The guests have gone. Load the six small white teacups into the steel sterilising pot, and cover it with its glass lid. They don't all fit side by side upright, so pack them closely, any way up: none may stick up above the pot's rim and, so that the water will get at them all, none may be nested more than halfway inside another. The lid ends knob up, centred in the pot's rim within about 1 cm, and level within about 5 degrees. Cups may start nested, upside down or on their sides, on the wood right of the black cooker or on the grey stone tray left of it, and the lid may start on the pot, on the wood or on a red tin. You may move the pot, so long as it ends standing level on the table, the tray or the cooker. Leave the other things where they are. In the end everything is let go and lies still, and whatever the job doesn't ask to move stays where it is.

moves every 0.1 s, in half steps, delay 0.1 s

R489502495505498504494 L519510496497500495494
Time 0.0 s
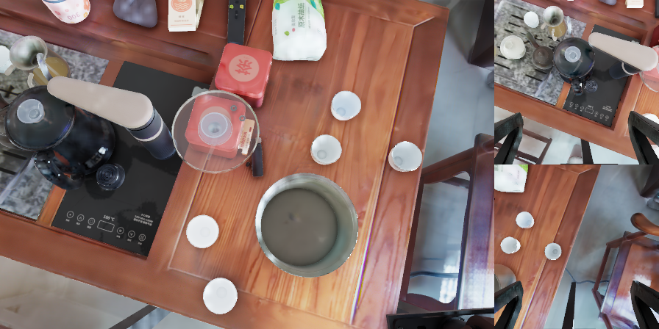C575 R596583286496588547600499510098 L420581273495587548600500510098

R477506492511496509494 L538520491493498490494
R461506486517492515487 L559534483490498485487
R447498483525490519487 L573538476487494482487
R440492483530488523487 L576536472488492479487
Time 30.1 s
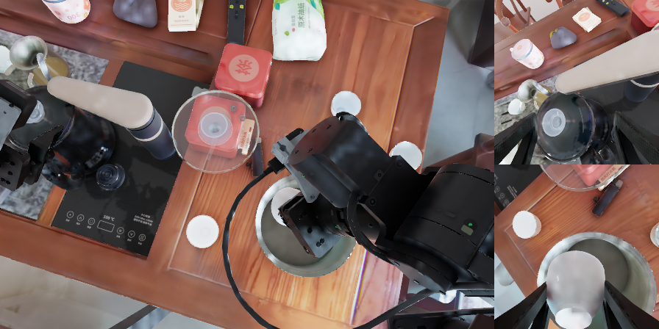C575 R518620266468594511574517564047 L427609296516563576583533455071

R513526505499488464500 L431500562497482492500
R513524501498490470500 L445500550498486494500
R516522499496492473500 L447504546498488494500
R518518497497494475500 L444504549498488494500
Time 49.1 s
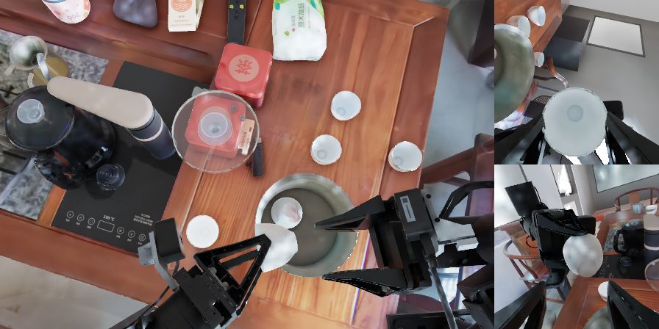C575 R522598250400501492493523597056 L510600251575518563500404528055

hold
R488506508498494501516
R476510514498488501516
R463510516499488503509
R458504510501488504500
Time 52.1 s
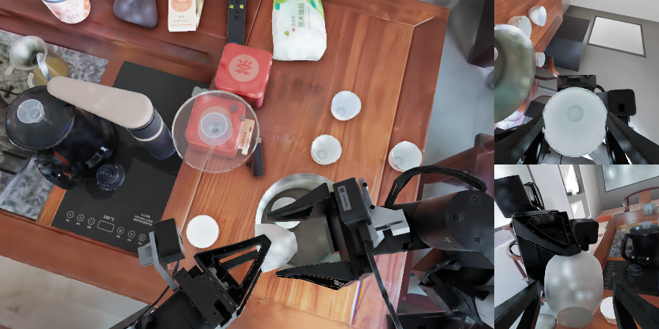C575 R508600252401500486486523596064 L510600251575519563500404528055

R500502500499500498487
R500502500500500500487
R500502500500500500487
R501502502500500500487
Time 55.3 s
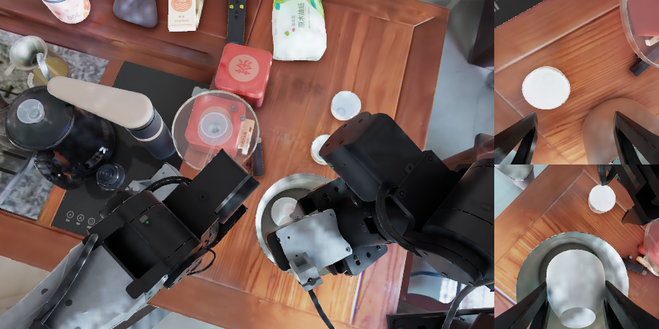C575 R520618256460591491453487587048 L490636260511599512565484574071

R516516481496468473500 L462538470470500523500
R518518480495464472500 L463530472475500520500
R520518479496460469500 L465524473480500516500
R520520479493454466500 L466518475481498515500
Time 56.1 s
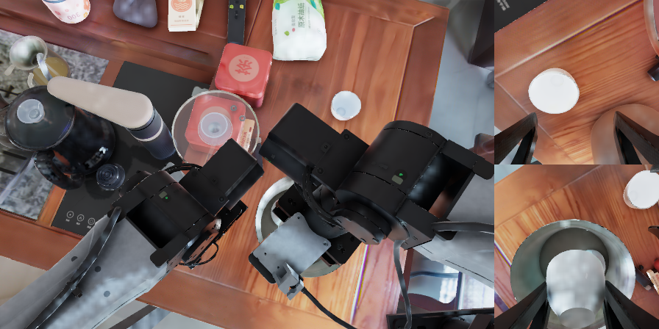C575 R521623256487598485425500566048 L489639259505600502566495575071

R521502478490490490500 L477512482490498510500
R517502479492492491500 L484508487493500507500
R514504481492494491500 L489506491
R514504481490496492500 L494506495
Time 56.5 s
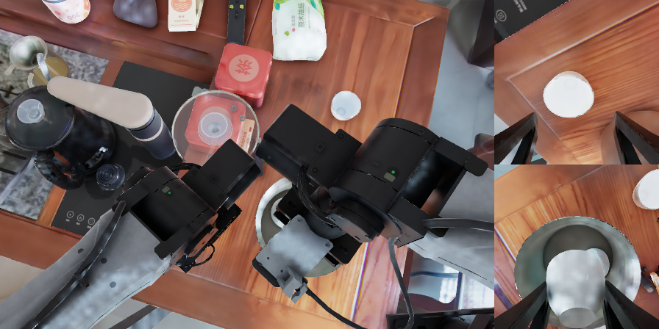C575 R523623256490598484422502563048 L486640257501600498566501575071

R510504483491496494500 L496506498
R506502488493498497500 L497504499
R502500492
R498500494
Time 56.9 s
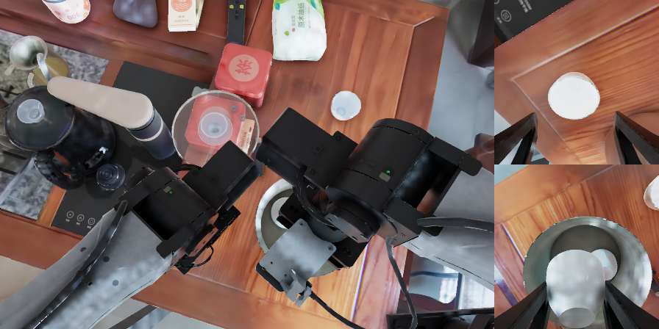C575 R524623254494598482421506561048 L485641256500600496566503575071

R497500495
R498500497
hold
hold
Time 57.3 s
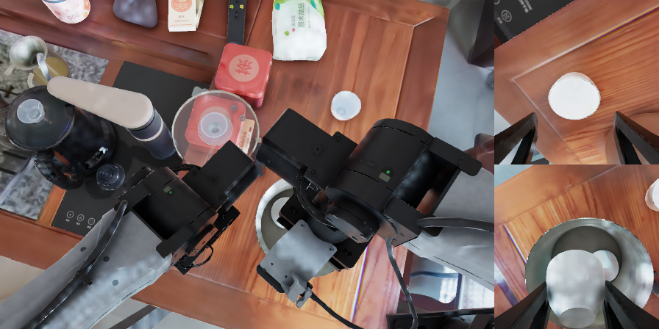C575 R524623254494598481421507561048 L485641256500600496566503575071

hold
hold
hold
L501502502498500494500
L499506503494500492500
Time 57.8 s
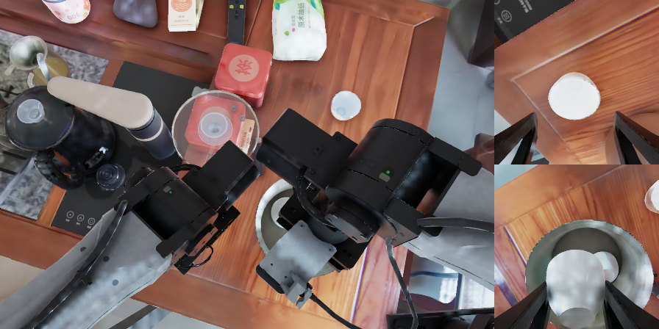C575 R524623254493598480421507561048 L485641256500600496566503575071

R500520500502496499500 L499510503487502482500
R499536498502492499500 L506512501483504475500
R499564496502486499500 L511520498483504475500
R496574498504482502500 L517524496487504477500
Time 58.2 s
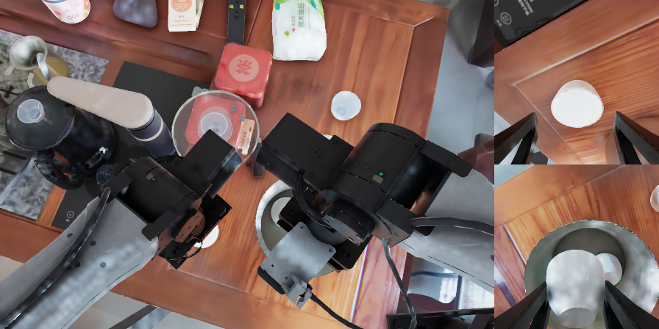C575 R525626253494598479420508560048 L483643258505600491565504576071

R491560501505484504500 L520520494492504481500
R487552506506486505500 L519518496495504486500
R485546510508488504500 L519516499498502489500
R490548507507488503500 L519516499499502491500
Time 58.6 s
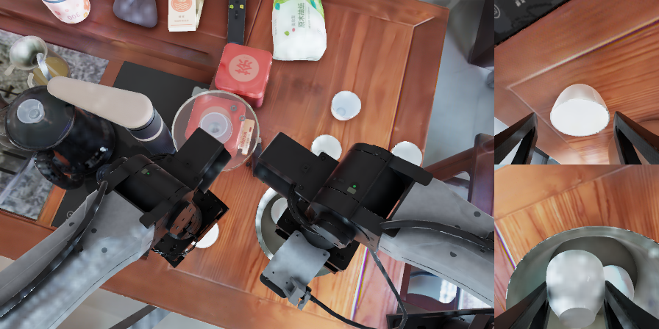C575 R525635251495598479416508554048 L483646257510599487566503575071

R493544505506490501500 L516516499500500493500
R495536506506490501500 L516510499500500493500
R495528506506492501500 L514506500500500493500
R497526507506492501500 L514502500
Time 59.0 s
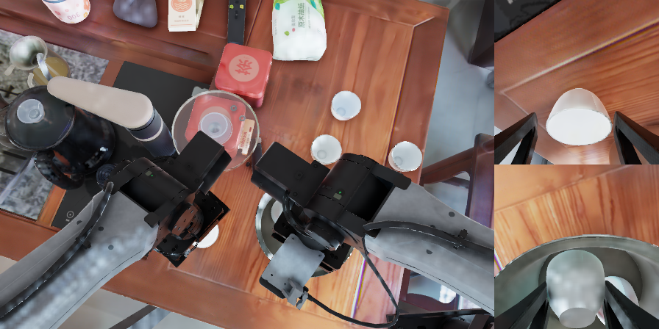C575 R524641251495598479414506550048 L483649257511599487566503575071

R499526503504494499500 L513500498
R501526504503494498500 L513500498
R499528503503494498500 L512500496
R501522504503494498500 L511500498
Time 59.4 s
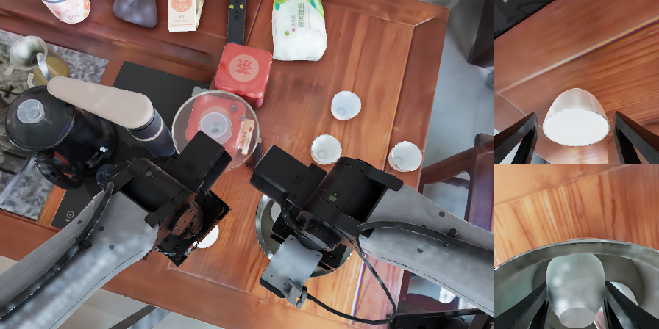C575 R524644251495598479412505548048 L484649257512598487566502575071

R502516503 L508498497
R502510503 L504498499
R502510503
R504510502
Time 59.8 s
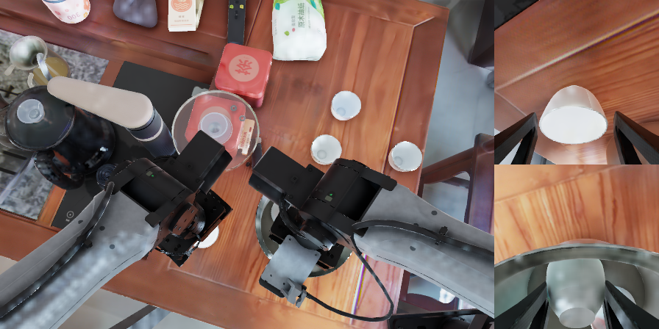C575 R524645251495598480412505546048 L485649257514598486566501575071

R504508502
R504506502
R502502503
hold
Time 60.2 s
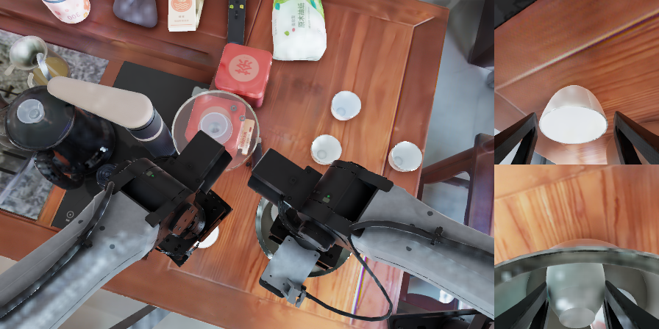C575 R524646251496598480411505546048 L485649257514598486566501575071

hold
hold
hold
R501488502500500500514 L501500502501500502494
R501476502500500500509 L501498502501500502494
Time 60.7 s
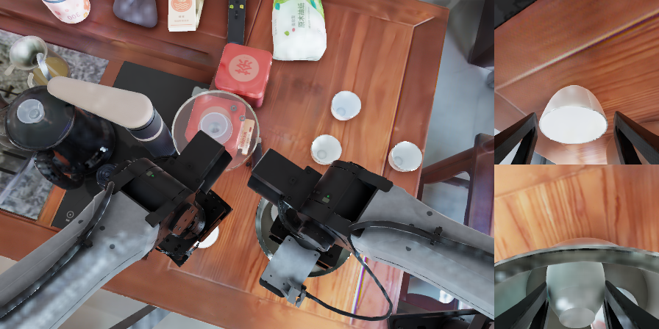C575 R524646252496598481411505546050 L485649257514598486566501575070

R501454504500500500505 L501498502501500502487
R500434507 L501498502500500500487
R501416509501506504500 L501496502500500500487
R507408507500510507500 L500498500500500500487
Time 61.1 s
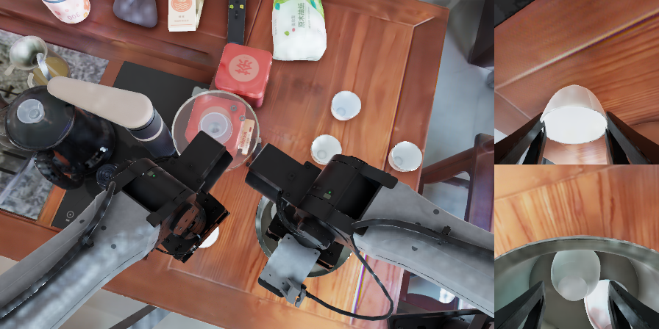C575 R523642252496598481411506545058 L485649257514598486566501575055

R511420502500524514500 L500498500500500500487
R509432499500536524500 L499498498500500500494
R505446497498544533500 L497486499500500500494
R498458494496548537500 L497476502500500500494
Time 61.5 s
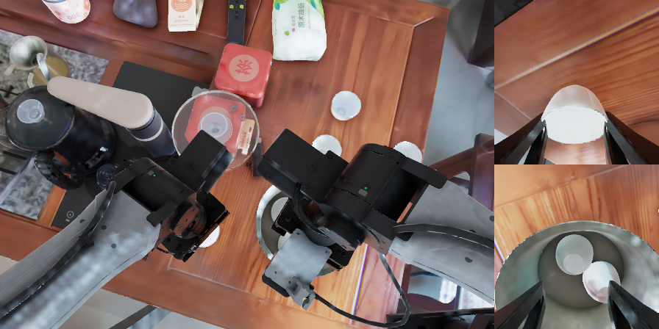C575 R524633253490598484415500553058 L485649257514598486566501575053

R486462497494550541500 L497468502503498493504
R480460502495550545500 L497464502507494485500
R476456504493550549500 L499456498512492472500
R475454505494548551500 L503450498517488461500
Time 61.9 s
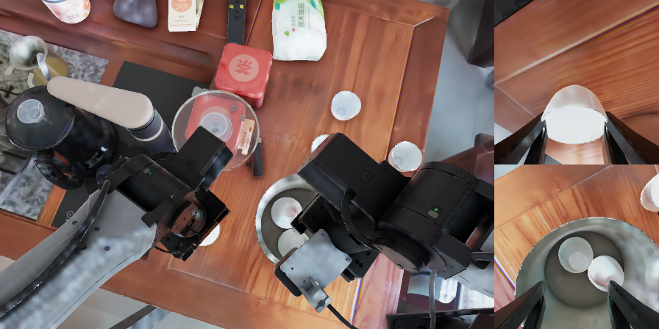C575 R526630252473595486429490570058 L486645257516598488566499575053

R473450507493546553500 L511448498520488455500
R472450505491544555500 L523450501522490448500
R473446507490542556500 L529450504526494446500
R473444507488542557500 L534450503526496443500
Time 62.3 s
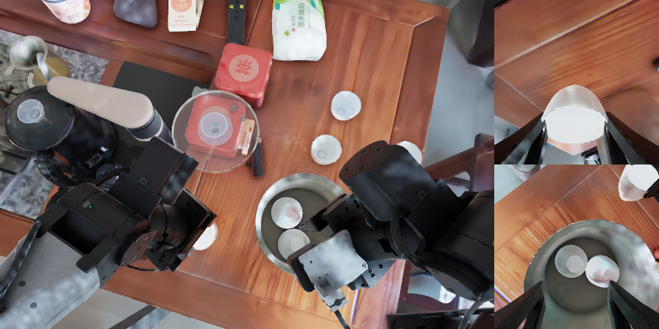C575 R526627251453588492449481584058 L486638256535594498559480578053

R471440508488538560500 L538446505529500443500
R471438508487536562500 L542442508531502442500
R472434509487532562500 L542438508532506441500
R474430508487530565500 L542436508535508442500
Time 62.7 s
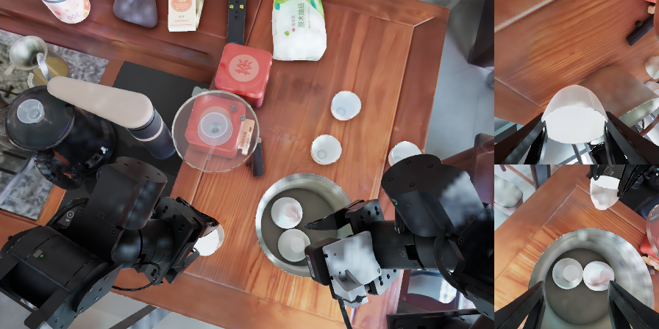C575 R525623251435576498471478593058 L489632254556583508551459576053

R474426508485526566500 L543434509537510441500
R476422507486522568500 L545430508538514442500
R477418506487516570500 L545426508541516443500
R479414505487512570500 L543424506543520443500
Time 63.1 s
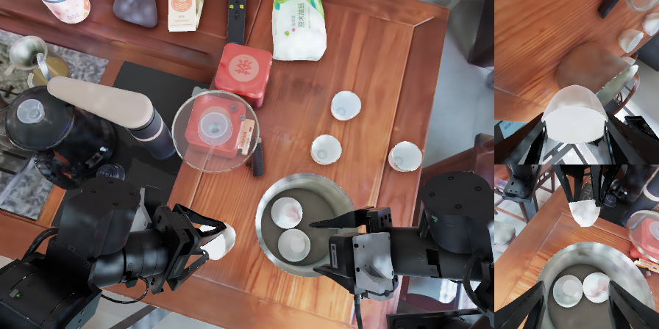C575 R524619251419558504491482598058 L493626253573566515541440568053

R482408503487504572500 L542420505545522445500
R484402501487498572500 L539418504547526445500
R486396497488490571500 L540414502548528447500
R490392492492484569500 L538412498551530448500
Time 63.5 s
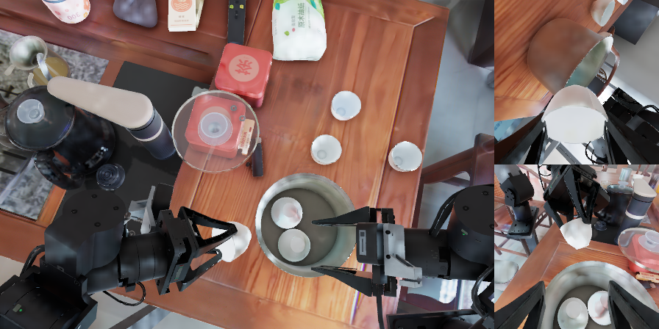C575 R522614252406534505502493600058 L498620252587547516531424557053

R493394490498478560500 L537410494554532451500
R496404488501476550500 L536412492555534452500
R498418487506480537500 L534416489554536455500
R503434486511486526500 L530422487554536458500
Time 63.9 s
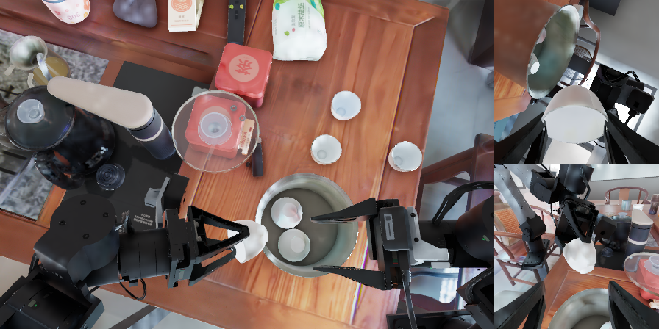C575 R521606252401512498498502600058 L502613252596528510521411540053

R504448488513490518500 L521432485547530465500
R506462491511494512500 L515436483544526469500
R505472494508496509500 L511442480542524473500
R505474497507498507500 L511448480539522475500
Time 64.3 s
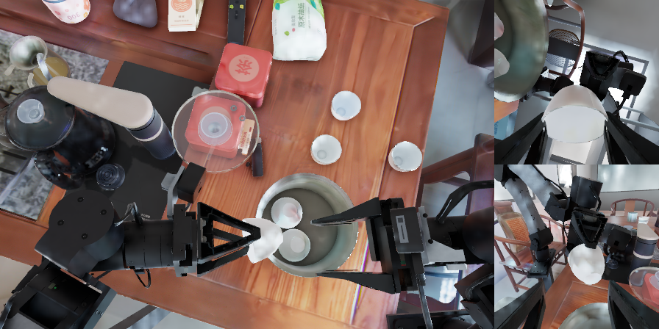C575 R521601251400505493493500600058 L506607252599514502513404526053

R505478497507498507500 L511454480536522478500
R503482498506500505500 L507458483531518481500
R502490499 L507456483531518481500
L507454483534518482500
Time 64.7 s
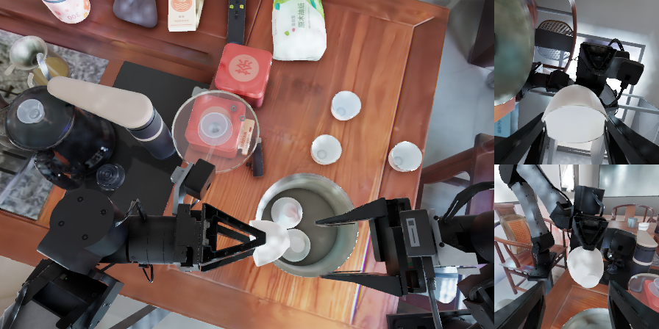C575 R522598250400502492492497600058 L507605251600508495509402518053

L509454484534518482500
L505456487530514484500
L502458489529510485500
L500462490525506487500
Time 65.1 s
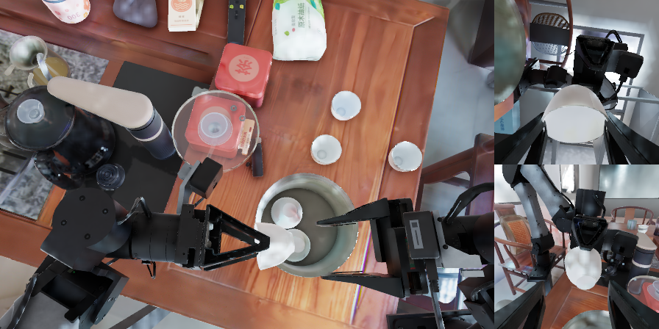C575 R522598250400502493492496600058 L508604250599506490507401513053

L499466491524506489500
L499468491522506490500
L500468493522506490500
L498470494522504490500
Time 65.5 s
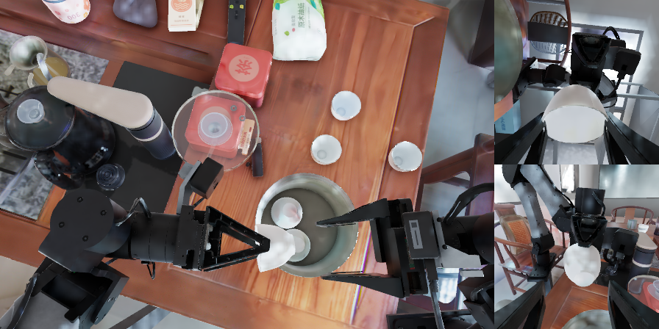C575 R522598250400502493492497600058 L508603249599504489506401511053

L499474496518502490500
L499482498514500493500
L499488498509500496500
L499496498
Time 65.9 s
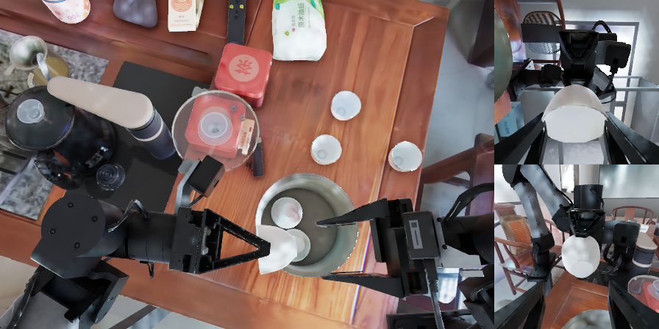C575 R522598250400502493492497600058 L508600249599501488502400503053

hold
hold
hold
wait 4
R486500505500500500515
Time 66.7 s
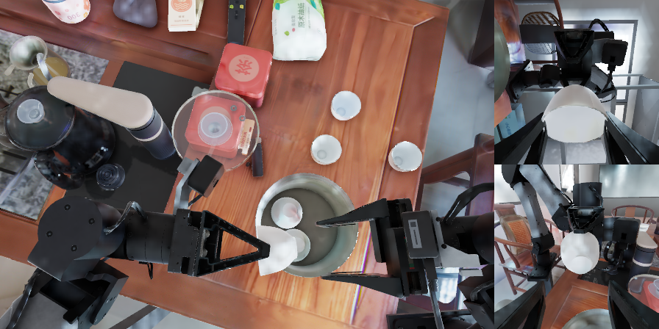C575 R522598250400502493492497600058 L508599248599501487501400501053

R471500508502498499515
R458500510502500499508
R452490509
R464476511511502505500
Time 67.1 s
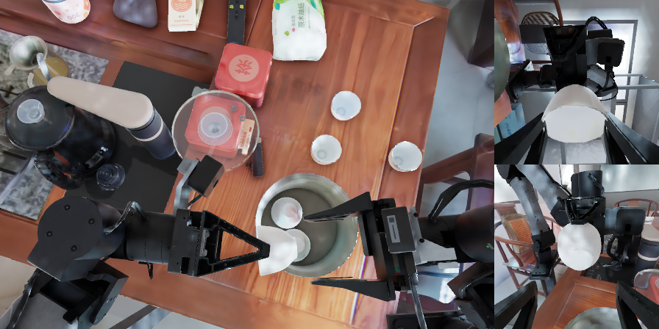C575 R518602250401505491491502600072 L508599248599501487501400501053

R467474513512504506500
R469474512512504506500
R467474508511502505500
R471474508509502506500
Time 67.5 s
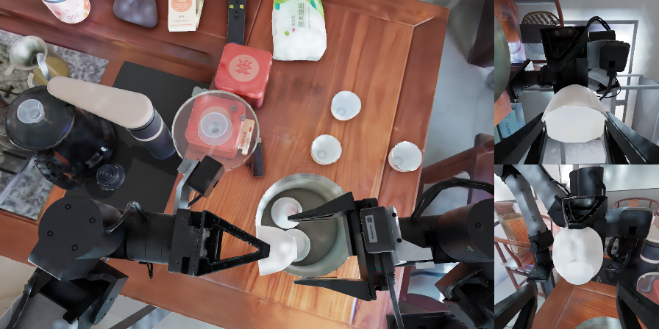C575 R513602250401506492492502600072 L508599248599501487501400502053

R475474510510502508500
R476478507509502506500
R475476505509500506500
R475472505509500506500
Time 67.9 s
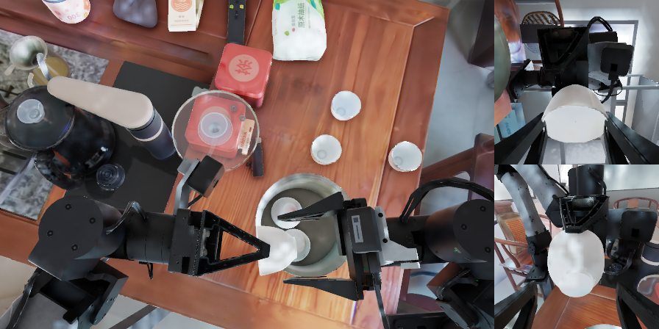C575 R510602250401506492492501600072 L508599248599501487501400502053

R480474506510500508500
R486476507509502506500
R489478505509502506500
R491476504507500507500
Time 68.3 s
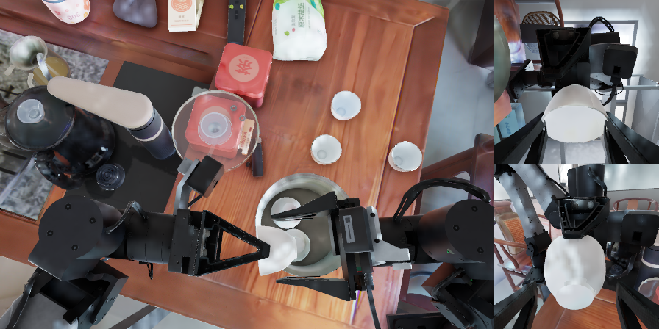C575 R509602251400506493493501600072 L508599248599501487501400502053

R491476504507500507500
R492476503507498507500
R492480503506498505500
R496486501505500504500
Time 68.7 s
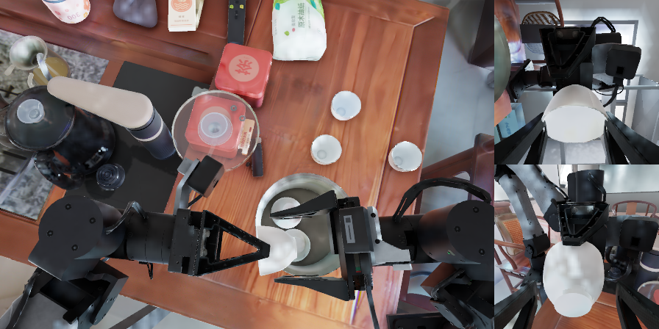C575 R508600251400505493493499600072 L508599248599501487501400502053

R497494499
hold
hold
hold
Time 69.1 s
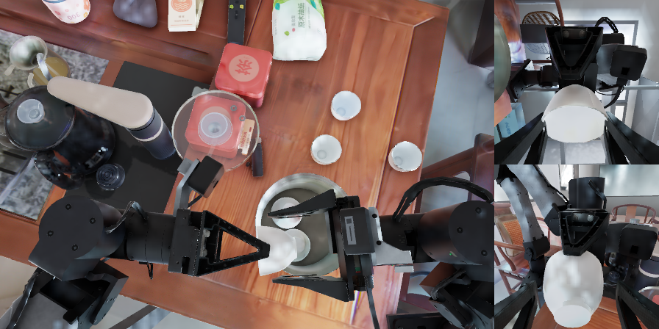C575 R507599251400503493493497600072 L508599248599501487501400502053

hold
R501502502500500500494
R500500500500500500494
R500500500500500500487
R500500500500500500487
R500500500500500500487
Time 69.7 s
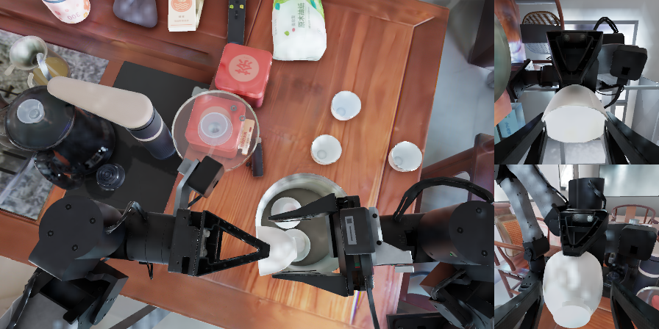C575 R507599251400503493493497600059 L508599248599501487502400502053

R500500500500500500487
R500500500500500500487
R501500502500500500487
R501500502500500500494
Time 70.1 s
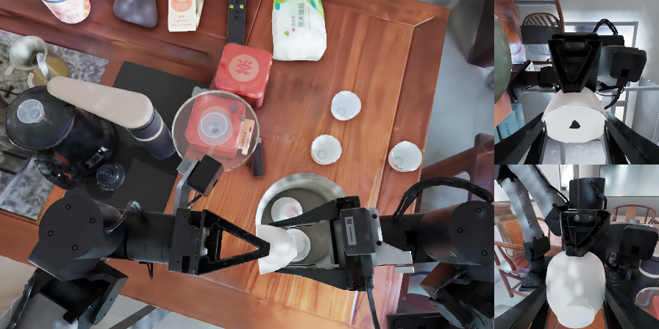C575 R507599251400503492492497600047 L508599249599501488501400502053

R511500502500500500494 L487500499500502500519
R524500503500500500494 L477500502500502500519
R524502500491502497504 L462500502498498501512
R524502496483504493500 L453502506498494501500
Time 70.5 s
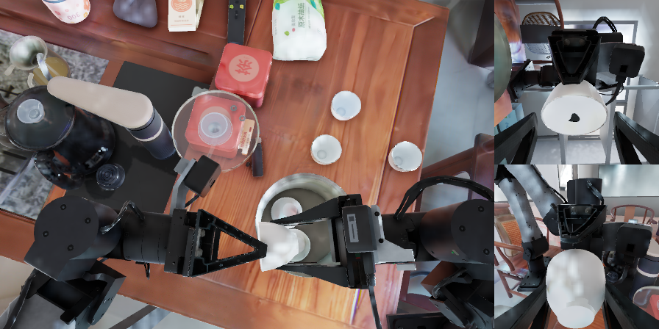C575 R508598252400503494494497600047 L506599249599501488501400502071

R519510489468506488500 L453504513499482506500
R520516494454510483500 L457508522498472508500
R519522499446514479500 L461514539497462514500
R518524505442518479500 L462524558496452519500
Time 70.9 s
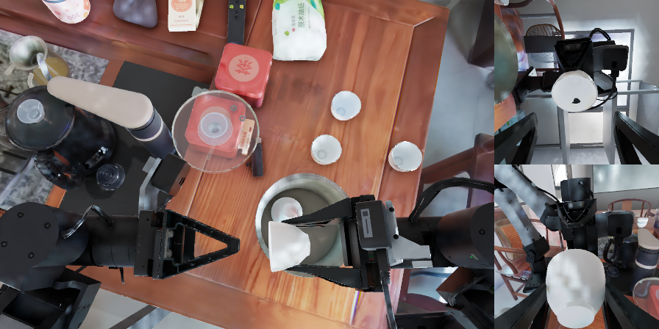C575 R511597252400506497497507600047 L499597250600502497502400498071

R516520506442520479500 L465532575492450527500
R516520509442522479500 L466530584494448533500
R516518509442522479500 L469524592497452538500
R516518506442522479500 L468524590499456544500
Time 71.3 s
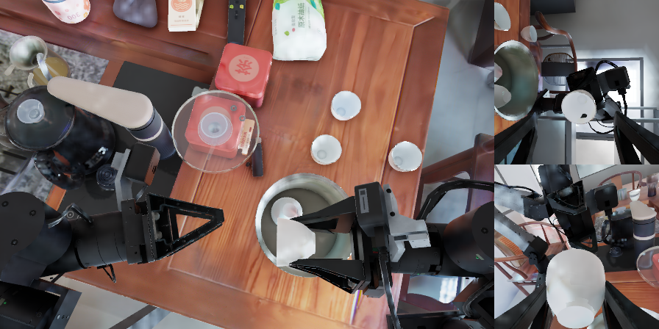C575 R513599253401516504509531595047 L495600260597513520513401500071

R517518503444522478500 L467528589498462550500
R517520503445522480500 L465534590496466554500
R517518500445524480500 L464540585495472557500
R516520499445524480500 L464540581495476559500
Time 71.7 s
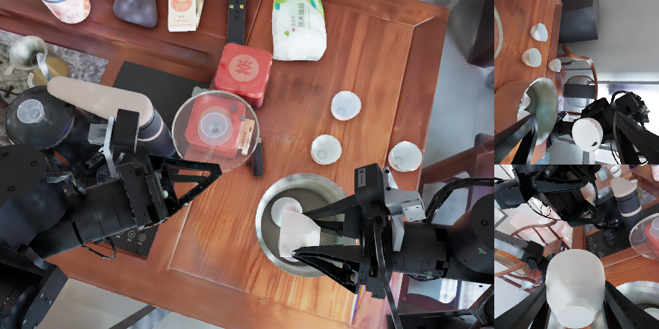C575 R515601256404527511524551583047 L492600273587532536534406502071

R516518499446524479500 L465538575494482562500
R516516499448526480500 L467536572494486562500
R517518500449526479500 L468536566493494563500
R516522499448528478500 L469538560491498565500
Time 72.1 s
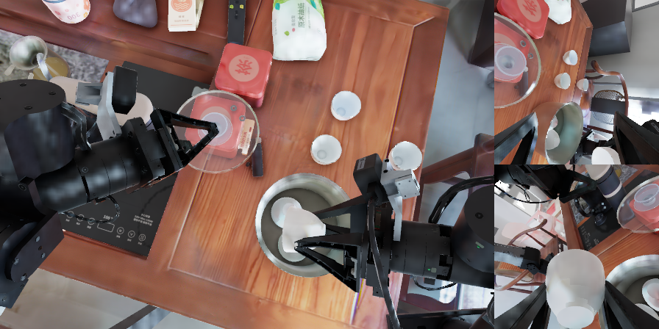C575 R517603257409539515538565565047 L488603286572554543557418506071

R517524500448528478500 L472536554490502563500
R519524499450530476500 L473536548490506563500
R519524499450530476500 L475534537487508555500
R518524497451530475500 L477532526487508548500
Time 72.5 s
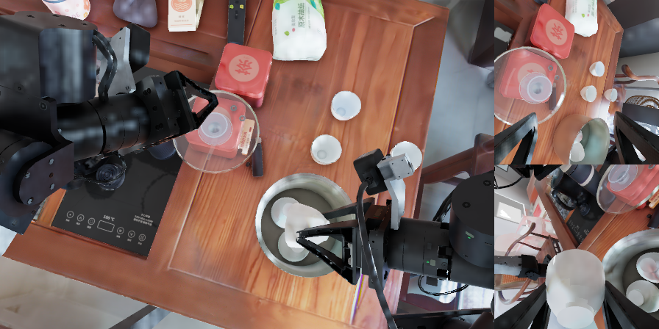C575 R519605259416552517553573543047 L485605296555572542578437506071

R518524497454532476500 L480530509489504534500
R520524498456532475500 L485526496490502521500
R522524497456534475500 L488520494492500513500
R520522498457536474500 L493514497494500509500
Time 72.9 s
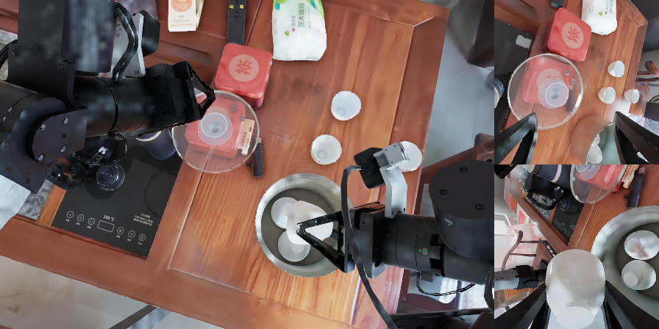C575 R520608260425565517567572520047 L483608299545581538586449505071

R522524497458536471500 L496510501495500506500
R524524496460536470500 L498508501496500505500
R525524497461538468500 L499506503
R527526493463538467500 L501506502
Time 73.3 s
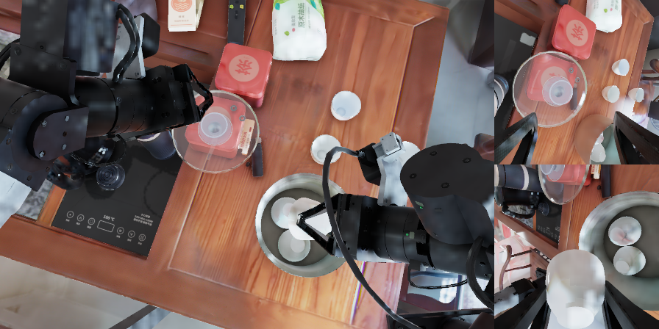C575 R522611262437576515577564496047 L482609298543582537587451506071

R527526493464540466500
R530526494466540465500
R530526494469542463500
R533526494471542462500
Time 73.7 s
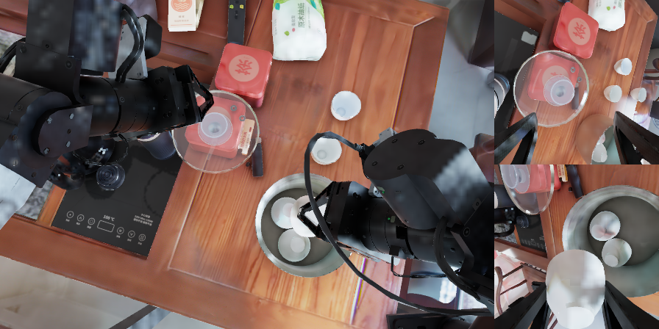C575 R524613263452587513582550473047 L482609298542583536588452506071

R533526492473542461500
R536528492476544458500
R536528492478544454500
R538526491480544453500
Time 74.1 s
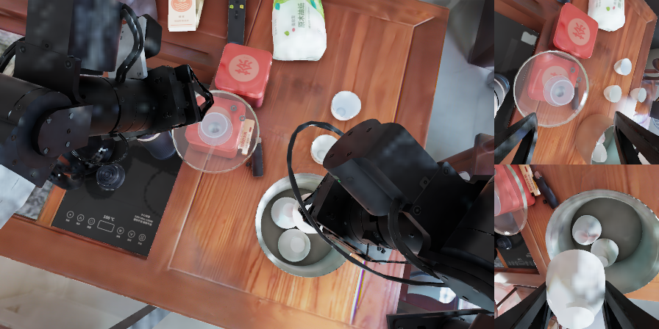C575 R525617264469595510583532454047 L482609298542583536588452506071

R540526492484544453500
R543524492487542453500
R541518489490532461500
R541516489493530461500
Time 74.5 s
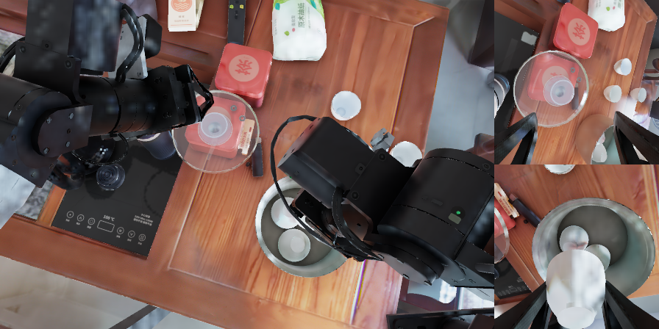C575 R526620266488599509577515438047 L482609298542583536588452506071

R543516488493530459500
R538514488495526462500
R537516487497522463500
R539512485498520465500
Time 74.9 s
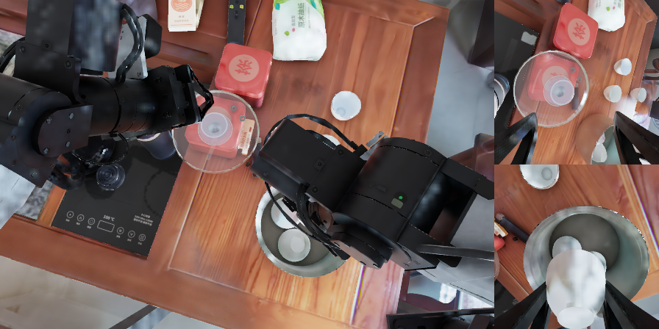C575 R528623266502600508570505429047 L482609298542583536588452506071

R537506487498516472500
R535502488497512478500
R534500486495508482500
R531500486496506483500
